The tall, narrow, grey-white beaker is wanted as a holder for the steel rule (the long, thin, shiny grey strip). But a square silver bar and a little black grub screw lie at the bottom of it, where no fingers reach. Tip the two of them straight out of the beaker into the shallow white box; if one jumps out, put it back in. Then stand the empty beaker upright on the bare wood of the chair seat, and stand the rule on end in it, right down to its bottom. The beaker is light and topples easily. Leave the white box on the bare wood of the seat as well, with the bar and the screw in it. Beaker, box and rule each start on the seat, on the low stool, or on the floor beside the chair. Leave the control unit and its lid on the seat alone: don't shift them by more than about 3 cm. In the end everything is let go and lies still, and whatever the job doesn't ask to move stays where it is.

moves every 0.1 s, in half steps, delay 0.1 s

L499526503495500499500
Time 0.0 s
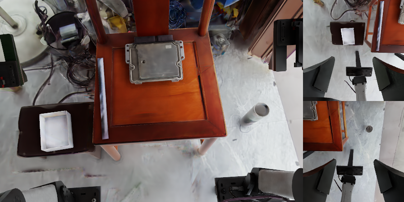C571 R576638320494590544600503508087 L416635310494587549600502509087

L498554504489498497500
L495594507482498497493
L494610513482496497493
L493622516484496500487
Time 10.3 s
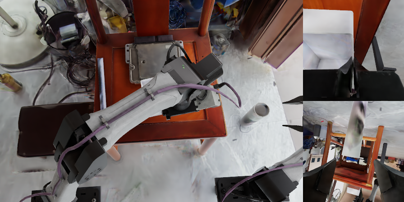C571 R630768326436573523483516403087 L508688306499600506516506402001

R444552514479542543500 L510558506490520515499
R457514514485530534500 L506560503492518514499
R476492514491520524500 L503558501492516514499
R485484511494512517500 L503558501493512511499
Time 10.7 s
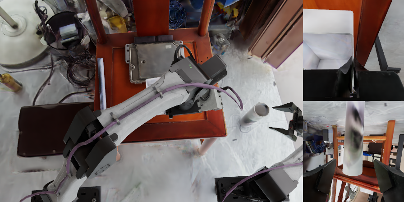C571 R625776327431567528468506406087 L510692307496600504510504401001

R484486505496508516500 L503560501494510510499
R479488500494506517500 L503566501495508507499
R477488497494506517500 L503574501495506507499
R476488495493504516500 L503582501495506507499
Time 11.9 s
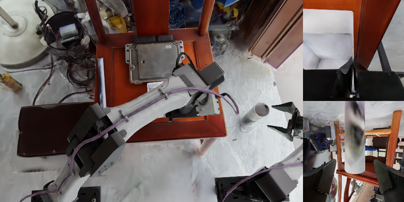C571 R623775327427562529463501407087 L510700307495600503508503400001

R504500502 L503552501497504506499
R504500502 L502544499497504506499
R505500501 L502528499
R504500502 L501510502
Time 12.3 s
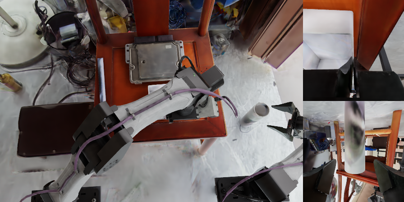C571 R623775327427562529463501407087 L510707307492600501507501400001

R504500502
R504500502
R504500502
hold
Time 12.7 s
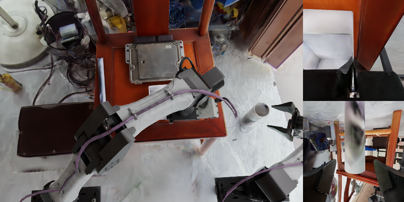C571 R623775327427562529463501407087 L510707307491600501506502400001

R487514505 L500498500502500499529
R469528511 L500498500502500499529
R452544517 L500496500500500500522
R446552522 L499494498
R450558529504502495500 L499468498
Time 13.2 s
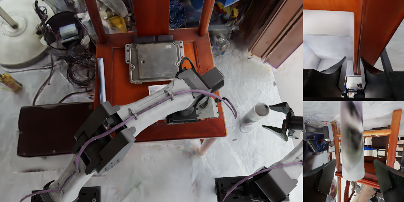C571 R616778328425561527465498406087 L510707308492600502506502400029

R450564529506504494500 L499442498
R450566522504504495500 L496414498500498496500
R446568515 L488394495499494491500
R463554508 L449382500499484482500
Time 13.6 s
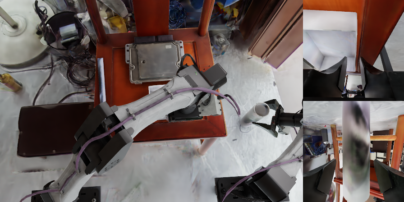C571 R608785333426562527466500406087 L511703309493600503506503400029

R479538503502506499500 L418360506503476470500
R495522499503506498495 L386348518506468459500
R500516496503506498495 L372356526509466456500
R500512493503504501491 L374380525509470453500
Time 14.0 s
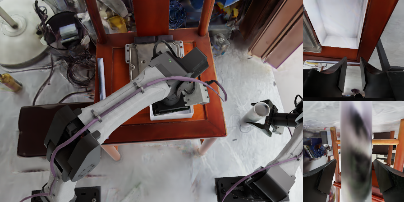C571 R606788334427562527465500406083 L495684312504600506521505402029

R504508495503504501494 L382402520509474456500
R505506497503502498490 L384412515510478454500
R505506497503502498493 L385412514517478453500
R505506497503502498460 L381412507521478453500
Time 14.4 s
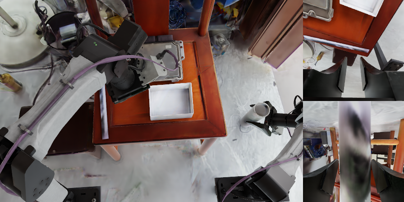C571 R605788333427562527465500406072 L471673316519597512540504408029

R505506497503502498460 L382412504525480451500
R505504497503502498460 L383416501527480452500
R505504497503502498460 L382420497528480453500
R502504496502502499460 L386424491531480454500
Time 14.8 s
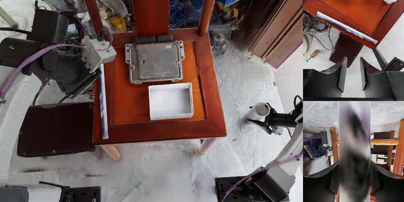C571 R605788333427562528465500406058 L446663318532590528558505419029

R503502498 L388426482534482455500
R501486497 L399432474534482455500
R502470499 L410434469535484456500
R503448498 L438440474533490462500
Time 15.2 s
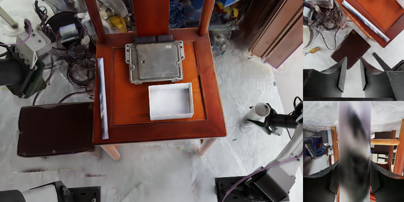C571 R604788332426561529464500407058 L421656318538579547574504433029

R514426508 L462440478532494467500
R527412522506500494490 L496448489527502475500
R536408534509500492490 L515454494521506481500
R537428536509500492490 L524458498517508485500
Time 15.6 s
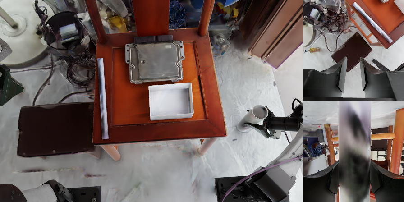C571 R602781329425561526465497406058 L413654315543571556578503437029

R528448528508500493490 L524462498514506487500
R520464518 L520464498512504488500
R514468513 L517466497511502491500
R517468518 L515470498509502492500
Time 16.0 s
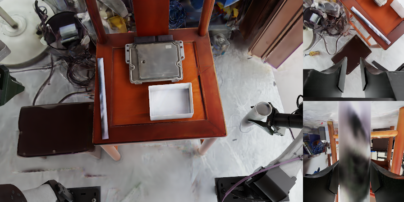C571 R603779331427562527465499406058 L415652315546568557577502436029

R518468519 L512478497506502494500
R517468518 L510484497505500497500
R513474514 L505488497
R506482506 L502494496
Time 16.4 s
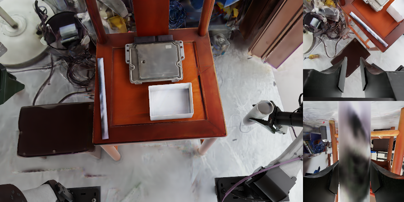C571 R606776333428564529465503406058 L416649315548566558576502435029

R496492498 L501498497
R491498493497500506490
R491500493497500506490
R495502496 L498504501
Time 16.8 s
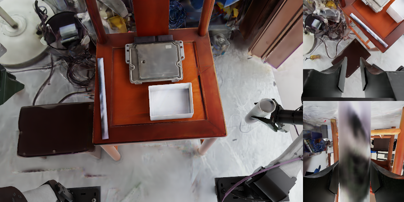C571 R606774333428563528465502406058 L416649315548565559576503435029

R497504499 L498504501
R497506499 L498504501
R496508498 L498504501
R494508494 L498504501
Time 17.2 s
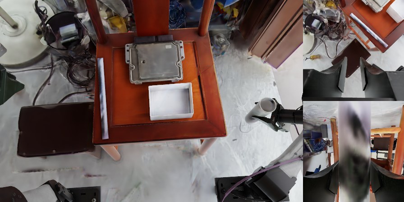C571 R606774334428563528465502406058 L416649315548565559576503435029

R493508495 L497504499
R493508495 L499504498
R487488498503492498490 L499504498
R485468502509482492490 L499504498
R475434505517466485490 L499504498
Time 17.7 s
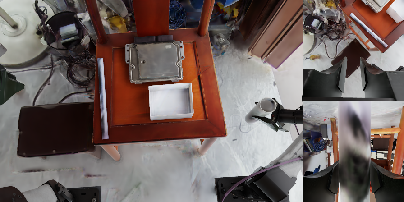C571 R606774333427562528467503406058 L416649315548565559576502435029

R474398515525452476490
R479364531534438464490
R486348539542432457490
R482348529542430457490
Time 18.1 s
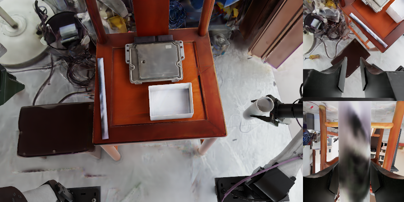C571 R600758335428566518491518402058 L417649315548565559576502435029

R476358514539430459490
R468368500534430459490
R465372495534430459490
R464370493536430458490
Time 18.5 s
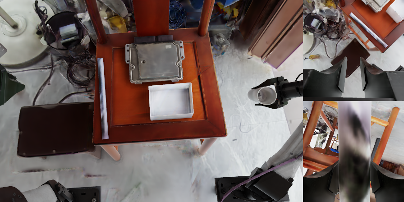C571 R594737338435575510527535411058 L416649315548565559576502435029

R467368499538430457490
R467370499539432456490
R465374495541432455490
R462380490541432455490
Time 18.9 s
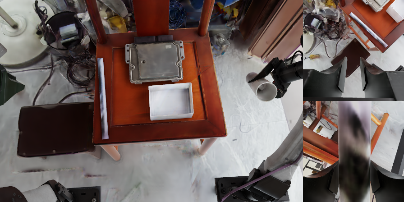C571 R586717339445584505560544434058 L416649315548566559576502436029

R462384490541432455490
R459390494543432454490
R457394493543432454490
R454402492544434456490
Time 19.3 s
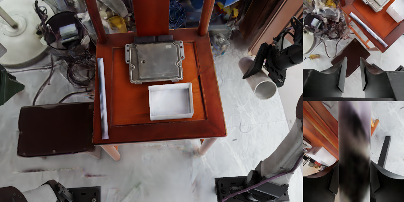C571 R576699337457590505585542467058 L416649315548566559576502436029

R452408493546434457490
R447420496546434457490
R443428501549434457490
R434438506550434459490
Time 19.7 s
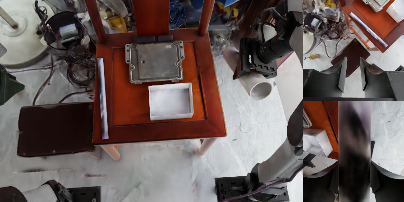C571 R563686333468594507595532507058 L416649315548566559576502436029

R431444508553434460490
R426450513555436463490
R423452519559436466490
R418458530562436468490
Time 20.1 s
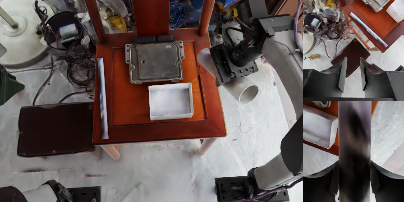C571 R547681326476597509587517545058 L416649315548566559576502436029

R412460535566438471490
R405464544572438476490
R396464552578438482490
R389464556581438487490
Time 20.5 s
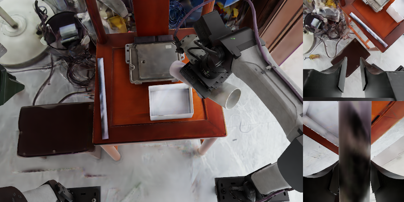C571 R532682320483598513564501577058 L416649315548566559576502436029

R379462562585440494490
R370462562586440501490
R362460565587442507490
R353458565590442515490
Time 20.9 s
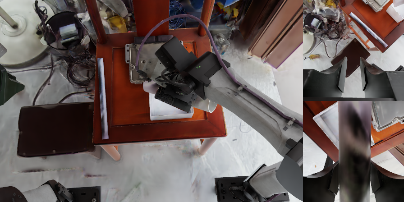C571 R517686316483596523529482594058 L416649315548566559576502436029

R344456566591442521490
R337462563590442526490
R330464562589444529490
R332468561586448533490
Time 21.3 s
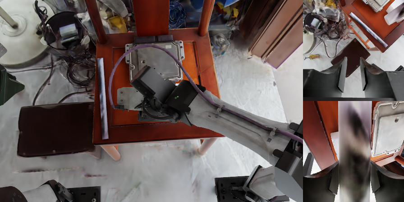C571 R500691314470589535493461592058 L416649315548566559576502436029

R337470558583452535490
R359456557575464537490
R376440557569472538490
R411442554555488535490
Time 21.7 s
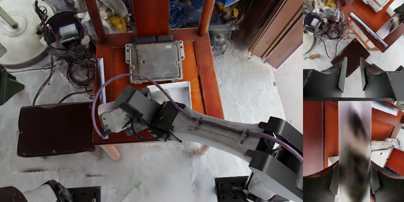C571 R485698314456580541471444578058 L416649315548566559576502436029

R432430549545498534490
R446430543538504533490
R453430542534508534490
R455430542531510533490
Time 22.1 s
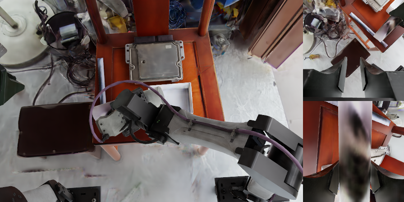C571 R482698315453577542467440573058 L416649315548566559576502436029

R454430541531510533490
R456430540531510533490
R457434537528510532490
R460438535523508531490
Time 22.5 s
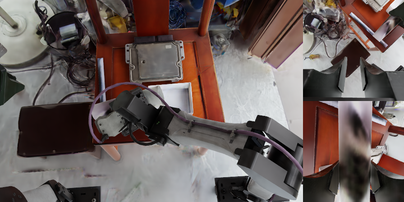C571 R481697316452574547469436570058 L416649315548566559576502436029

R461440532520506530490
R462446527516504528490
R466454522512502525490
R472460516509500520490
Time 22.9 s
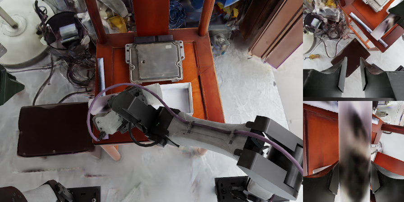C571 R479694319450569552474430567058 L416649315548566559576502436029

R477468511507500517490
R482474508505500513490
R486480508503500510490
R491486505502500508490
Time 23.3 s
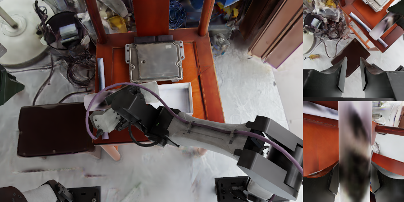C571 R477691320446565554478427565058 L416649315548566559576502436029

R495490503
R498492501
R499496498
hold
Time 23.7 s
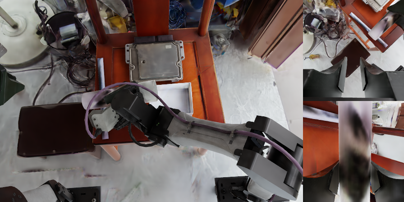C571 R476690321445563555479426564058 L416649315548566559576502436029

hold
R504500500498500513490
R508502498497502527490
R511504496497502539490
R511496498495502547490
